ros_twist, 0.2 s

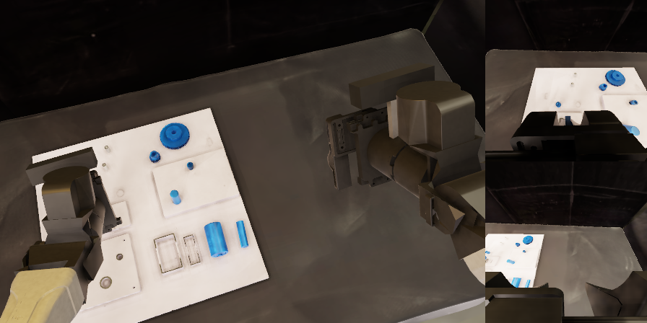R 339 -252 223, 75 0 -66, -1 -100 0, 74. L 450 160 66, 73 1 -68, 0 -100 -2, 9. Camera 139 -5 766, 41 -14 -90, -33 -94 0

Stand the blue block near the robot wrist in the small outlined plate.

right_twist: {linear: {x: 0.000, y: 0.000, z: 0.000}, angular: {x: 0.00, y: 0.00, z: 0.00}}
right_gripper: {position: 0.074}
left_twist: {linear: {x: -0.010, y: 0.021, z: -0.022}, angular: {x: 0.01, y: 0.00, z: -0.03}}
left_gripper: {position: 0.000}
